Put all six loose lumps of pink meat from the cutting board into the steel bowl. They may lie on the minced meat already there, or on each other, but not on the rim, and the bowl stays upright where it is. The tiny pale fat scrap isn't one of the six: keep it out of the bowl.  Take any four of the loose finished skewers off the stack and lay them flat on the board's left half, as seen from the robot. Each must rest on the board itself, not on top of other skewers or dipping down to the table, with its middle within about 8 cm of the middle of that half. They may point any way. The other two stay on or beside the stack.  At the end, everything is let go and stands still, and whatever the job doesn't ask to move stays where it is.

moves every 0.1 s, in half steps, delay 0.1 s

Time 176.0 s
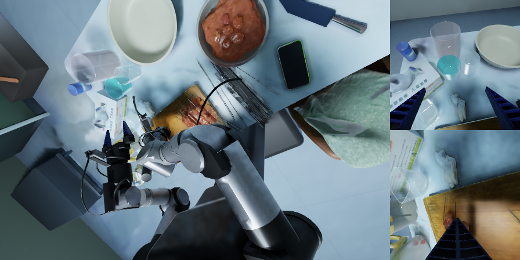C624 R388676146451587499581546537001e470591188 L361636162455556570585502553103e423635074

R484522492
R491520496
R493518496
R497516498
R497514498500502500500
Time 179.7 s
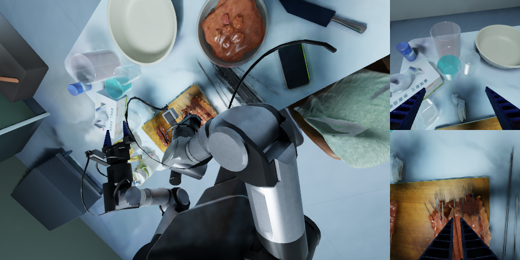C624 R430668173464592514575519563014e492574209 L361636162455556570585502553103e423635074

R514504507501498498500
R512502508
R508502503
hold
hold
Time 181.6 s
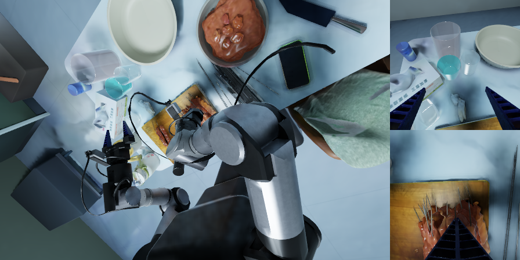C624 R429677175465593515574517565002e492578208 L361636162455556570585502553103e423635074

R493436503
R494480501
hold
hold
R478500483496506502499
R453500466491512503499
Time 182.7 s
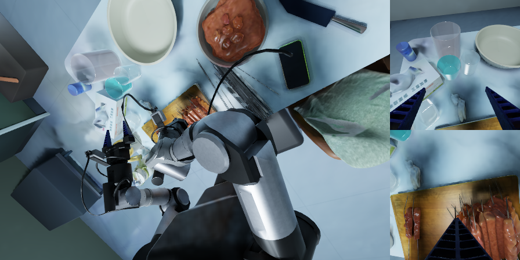C624 R414667165463593509581527552002e483577204 L361636162455556570585502553103e423635074

R445512464485516504499
R450512467488514504499
R451522472492512502499
R447530467493508503499
R454530472494506501500
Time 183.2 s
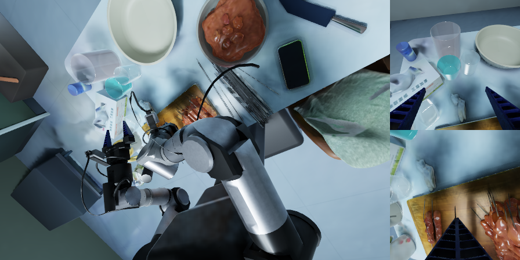C624 R401671156461592504585535539002e475583196 L361636162455556570585502553103e423635074

R464536478494506501500
R471540483494506501499
R477538487497506501499
R482530491497506501500
R487522491
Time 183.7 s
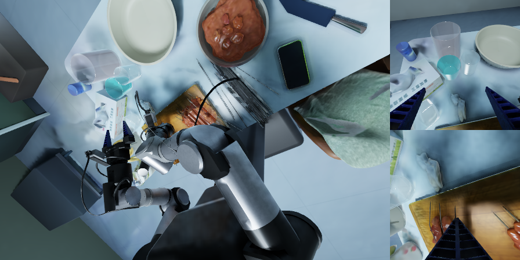C624 R392680150460592502587537533002e470590188 L361636162455556570585502553103e423635074

R492520497
R495518497
R498516499
R497514498
R498514499
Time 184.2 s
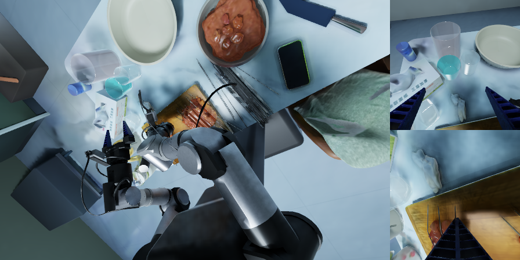C624 R391684149460592501587537532002e469593184 L361636162455556570585502553103e423635074

R498514499
R498510499
R500502500499500502514
R500498500499500502509
R502498501500502500505
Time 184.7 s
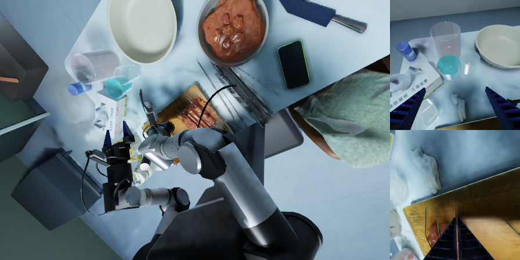C624 R390686149460591501587538532005e469594183 L361636162455556570585502553103e423635074

hold
hold
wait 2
R520466506505496496500
R538434511509490494500
R543428521516482491500
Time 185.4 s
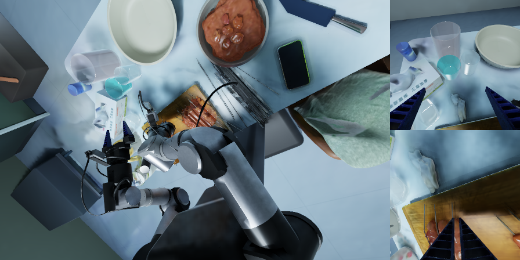C624 R393682150462592503587535534010e469591186 L361636162455556570585502553103e423635074

R549440528522476486500
R550448533524474485500
R549454535526474486500
R552470534523474487500
R548482529519478489500
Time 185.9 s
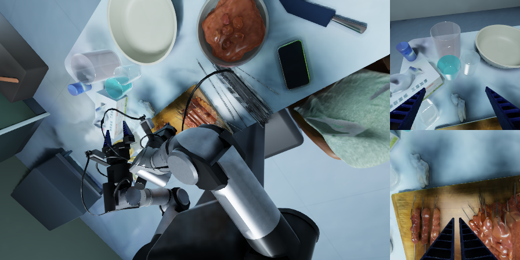C624 R406668158471595515580515557010e469578192 L361636162455556570585502553103e423635074

R540490527517484489500
R533498519513488492500
R527502518509490494500
R523504515508492496500
R518504512508494496500
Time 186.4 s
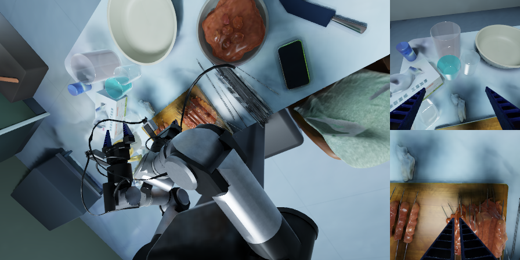C624 R415667164476594523573502568010e470573194 L361636162455556570585502553103e423635074

R516504508505494496500
R513502506504496498500
R512502508504496498500
R512502508505496496500
R511502509505496496500
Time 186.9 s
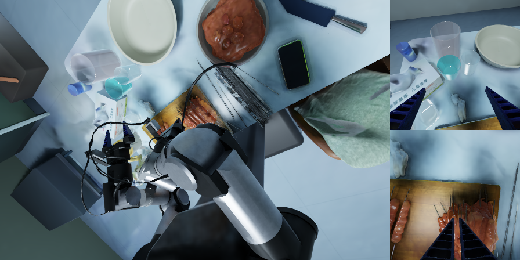C624 R419667166478594526570497571010e470573194 L361636162455556570585502553103e423635074

R508500506
R506500502
hold
hold
hold
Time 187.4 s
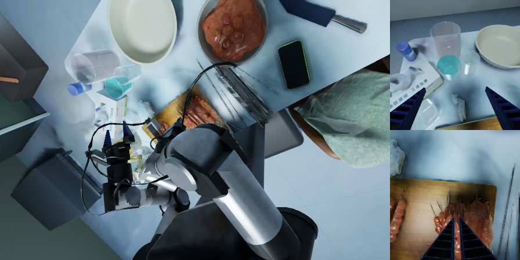C624 R420667167478594527569495572010e470573194 L361636162455556570585502553103e423635074

hold
R494518506
R489536509500498500500
R492540509
R494534508
R496518502500500500490
R500506500500500500490
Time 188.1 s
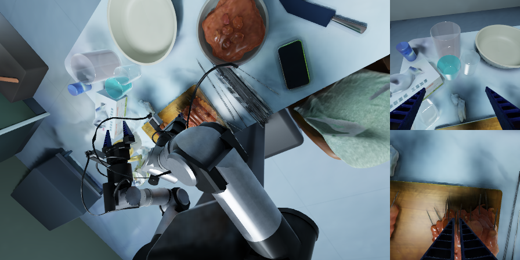C624 R418674169478594528568495573006e470576193 L361636162455556570585502553103e423635074

hold
hold
hold
R499460497
R499418497
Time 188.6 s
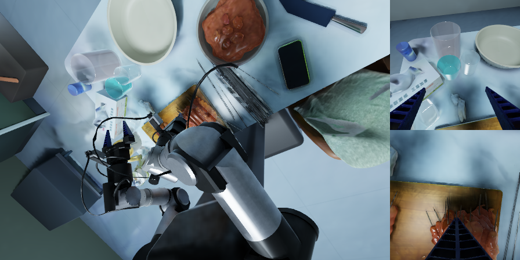C624 R418675169478594528568494573002e470577193 L361636162455556570585502553103e423635074

R493436500
R496480499
hold
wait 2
R476504482491510506500
R451508465481520511500
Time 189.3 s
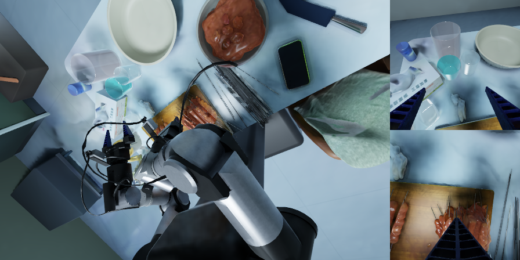C624 R417665168478594527569496572002e471571195 L361636162455556570585502553103e423635074

R461506472486516507500
R467508478486518507500
R457514467478524512500
R451526462481522511500
R449534464486516507500
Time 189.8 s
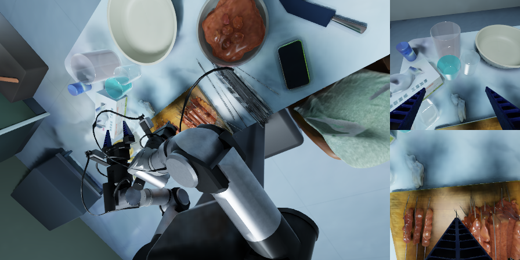C624 R407667160473595516581513558001e469576192 L361636162455556570585502553103e423635074

R463526473489510505500
R474534485492510504500
R478542486494508506500
R483544486495506504500
R486534488494506501500
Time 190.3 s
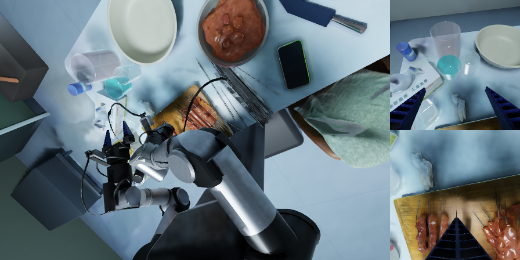C624 R398676154470595511584521549001e467584186 L361636162455556570585502553103e423635074

R488526492497506501500
R493522496
R495520497
R497518498
R497514498
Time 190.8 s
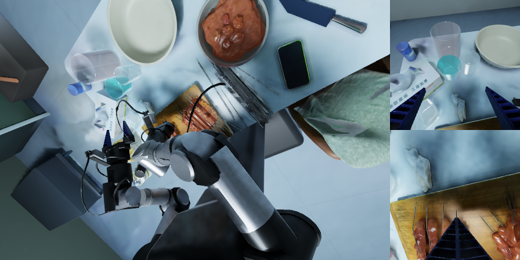C624 R396683153470595510586523546001e466588183 L361636162455556570585502553103e423635074

R497514498
R497514498
R497512498
R498504499497500501514
R498498499497500501514
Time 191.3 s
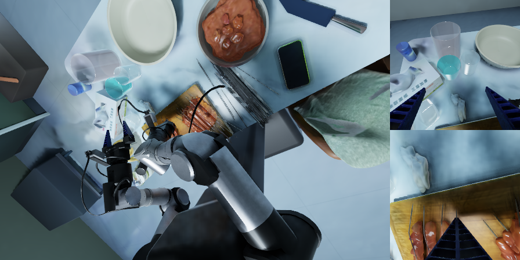C624 R396685153470595510586523546003e465590181 L361636162455556570585502553103e423635074

R498498499500500500510
hold
hold
hold
hold
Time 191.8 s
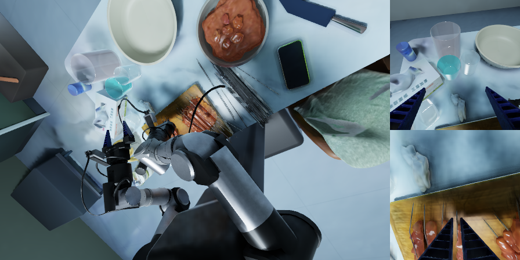C624 R396685152470595509586523546014e466589182 L361636162455556570585502553103e423635074

hold
R513462506499498502540
R527426513499496502540
R529414529499490502540
R528420540496486502540
R531428554496488502540
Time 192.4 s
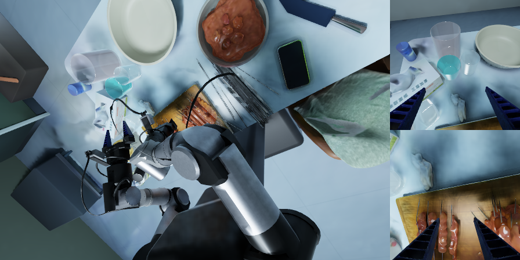C624 R401672157469595507583524550068e471582192 L361636162455556570585502553103e423635074

R535432556498488503527
R540438560498486503511
R542444564496486502500
R530460549496492502500
R517476528499496502500
